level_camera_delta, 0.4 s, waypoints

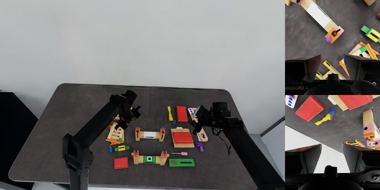R 275 688 427, -41 74 53, -68 14 -72, 41. L -47 737 430, 20 97 12, -73 23 -65, 46. Camera 886, 1 75 66, 100 -2 0

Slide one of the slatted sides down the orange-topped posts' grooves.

R500500500500500500501 L460526517517545513537
